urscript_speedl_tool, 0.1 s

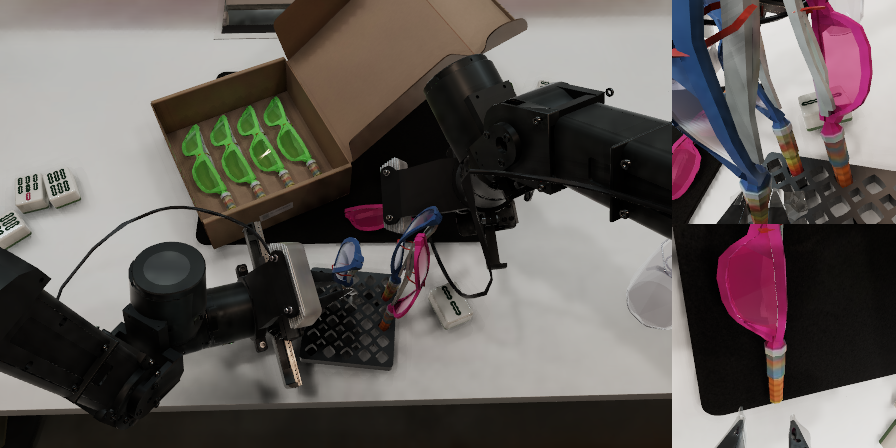R 157 544 361, 10 91 40, -11 -39 92, 22. L 3 555 254, 91 23 35, 28 27 -92, 10. Camera 603, 0 86 51, 100 0 0

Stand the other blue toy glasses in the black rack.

speedl(in_tool([0.000, 0.000, 0.000, 0.00, 0.00, 0.00]), a=5) # right
rq_move(195) # right
speedl(in_tool([-0.004, 0.000, -0.001, 0.02, 0.04, 0.01]), a=5) # left
rq_move(255) # left
